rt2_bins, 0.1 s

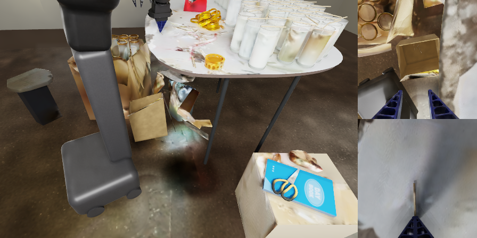R 331 147 12, 2 28 -96, 100 -3 1, 1. L 310 415 77, 6 12 -99, 90 -43 0, 30. Camera -124 -853 387, 38 62 -69, 87 -48 5

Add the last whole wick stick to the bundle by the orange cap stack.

0 127 128 133 128 128 128 255 128 128 128 128 128 128 182
